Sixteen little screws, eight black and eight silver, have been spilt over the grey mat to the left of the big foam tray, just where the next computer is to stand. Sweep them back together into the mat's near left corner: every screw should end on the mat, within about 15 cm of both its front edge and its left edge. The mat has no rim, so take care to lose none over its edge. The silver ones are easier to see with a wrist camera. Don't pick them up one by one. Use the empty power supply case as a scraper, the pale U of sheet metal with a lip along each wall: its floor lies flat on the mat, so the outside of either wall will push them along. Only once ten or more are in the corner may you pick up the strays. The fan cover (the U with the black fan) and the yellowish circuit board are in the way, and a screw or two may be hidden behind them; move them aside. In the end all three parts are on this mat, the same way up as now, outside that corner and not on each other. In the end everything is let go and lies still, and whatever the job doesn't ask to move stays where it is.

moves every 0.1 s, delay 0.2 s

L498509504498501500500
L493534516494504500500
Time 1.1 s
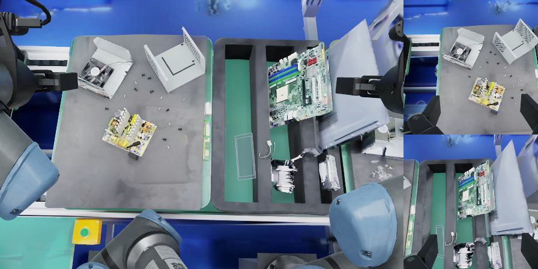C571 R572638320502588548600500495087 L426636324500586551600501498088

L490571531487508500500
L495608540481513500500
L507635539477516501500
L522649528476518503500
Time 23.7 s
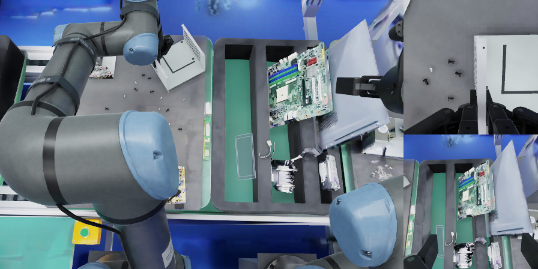C571 R572638320502588548600500495087 L461727385500600499586500551009

hold
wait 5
L504499495500503500492
L513498480500510500492
L527496459500520500492
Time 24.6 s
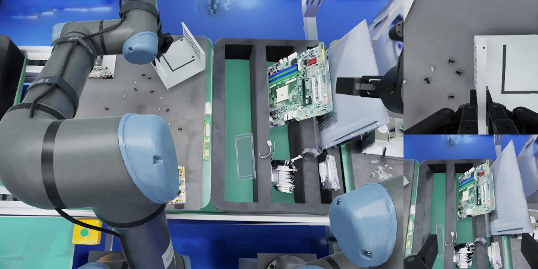C571 R572638320502588548600500495087 L461725385500600500586500551009

L537496438500529500492
L541497424500534500492
L540501415500537500492
L536504414500536500492
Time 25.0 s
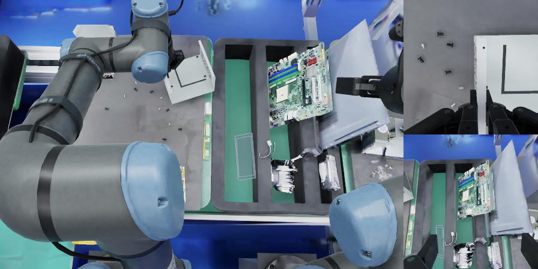C571 R572638320502588548600500495087 L470724369500600500596500527009

L529506420500533500492
L520506435500527500492
L512505457500518500492
L505503481500508500492
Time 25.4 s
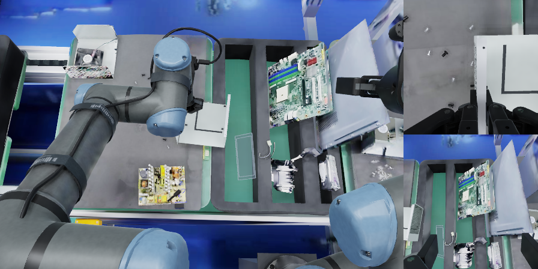C571 R572638320502588548600500495087 L482725339500600500599500483009

L502501495
hold
hold
hold
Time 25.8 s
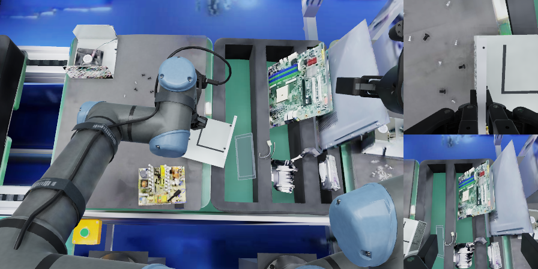C571 R572638320502588548600500495087 L484726331500600500596500472009

L501505500
L500510500
L500513500
L500511500
L500507500499500500514
L500505499
L497505500
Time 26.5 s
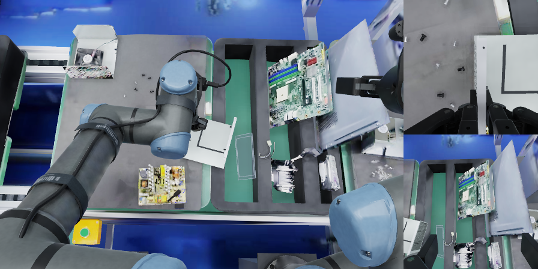C571 R572638320502588548600500495087 L484729332500600500596500472009

L494506502500500500493
L488505503500500500489
L485503503500500500490
L483501504
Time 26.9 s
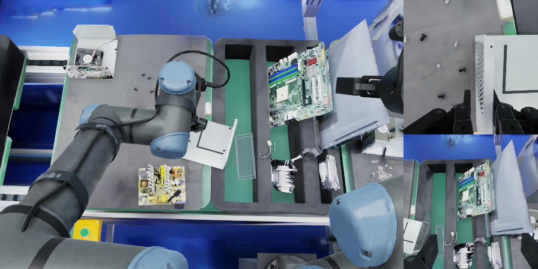C571 R572638320502588548600500495087 L483731332500600500596500472017

L483500504
L483500505
L486500503
L487500503
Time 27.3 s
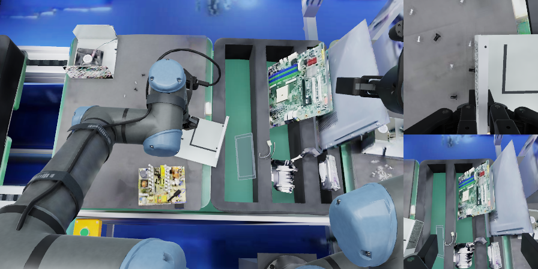C571 R572638320502588548600500495087 L478731333500600500596500472012

L486500503
L483501504
L483501504
L483501504
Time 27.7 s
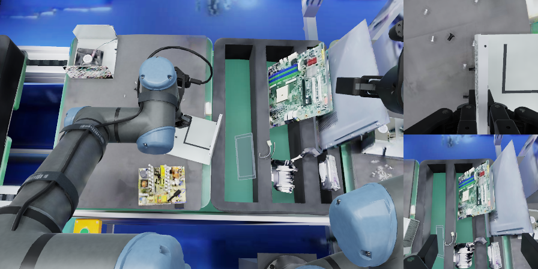C571 R572638320502588548600500495087 L473731335500600500596500472012

L486500503
L486500503
L486500504
L483501504
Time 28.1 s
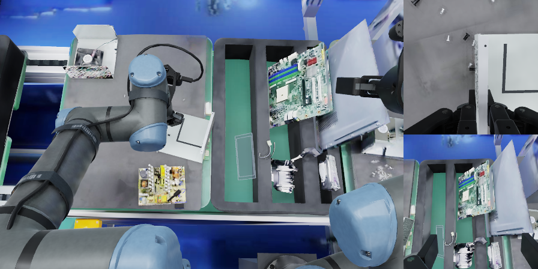C571 R572638320502588548600500495087 L467731336500600500596500472012

L483501505
L483501504
L487501503
L489500503
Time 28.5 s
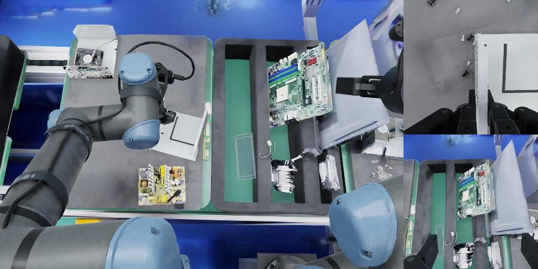C571 R572638320502588548600500495087 L462731338500600500596500472012

L492500502
L497500501
L503501499
L509500497
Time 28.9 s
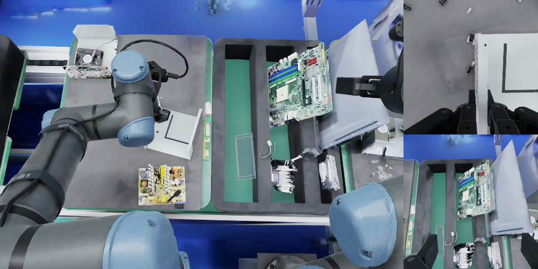C571 R572638320502588548600500495087 L459731339500600500596500472012

L511499497
L510498497500500500489
L507497497500500500489
L503489499500500500490
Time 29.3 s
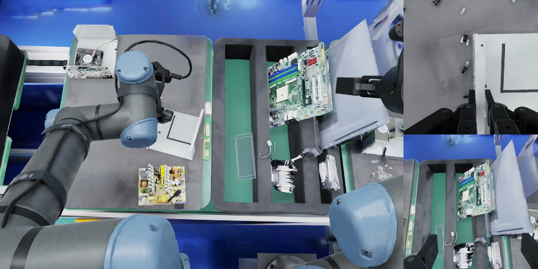C571 R572638320502588548600500495087 L461731338500600500596500472011

L501482499500500500492
L497469519500500500492
L494463536500500500492
L495473532500488500492
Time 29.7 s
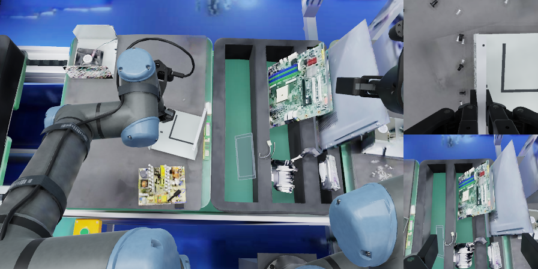C571 R572638320502588548600500495087 L463726338500600500596500472009

L497490512500476500492
L499501499499467500492
L499500500500468500492
L499500500500468500492
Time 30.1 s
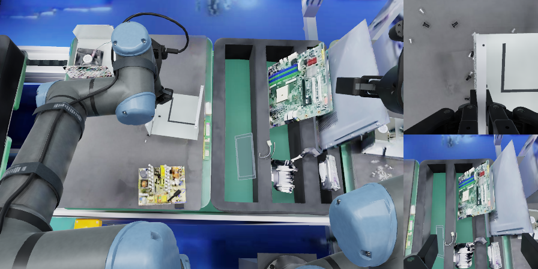C571 R572638320502588548600500495087 L462718346500600500600500490009

L499501500500468500492
L499500501500467500492
L499500500500467500492
L499500500500479500492
